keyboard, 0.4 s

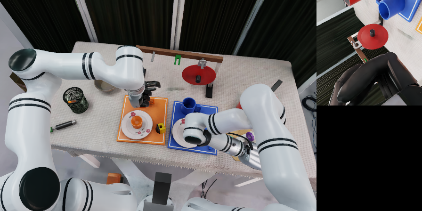R 350 757 217, 26 71 66, 93 0 -37, 56, tips -26 92 124, -40 138 137, -37 79 86, -44 88 62, -63 86 55. L -2 619 405, 74 34 59, -53 83 19, 27, tips 5 94 113, 25 118 141, 24 83 82, 40 84 70, 57 81 61. Camera 834, 0 88 47, 100 0 0

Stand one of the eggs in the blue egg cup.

R> a18 f20 w23 z7 L> z4
